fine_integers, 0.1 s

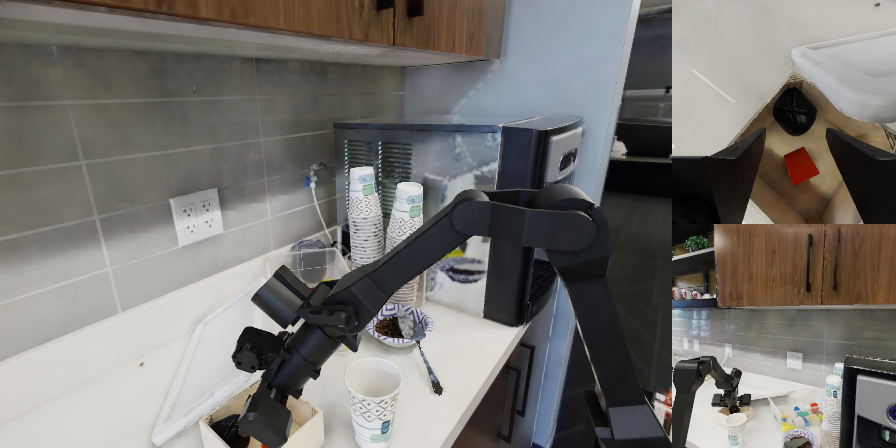R 436 217 79, 48 41 -77, 60 -80 -5, 56. Camera 43 453 513, 64 -70 -32, -75 -66 -4
43592,21664,7858,-26089,-8409,-9055,5625

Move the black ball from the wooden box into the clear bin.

44246,21972,6630,-26187,-8604,-9065,5596
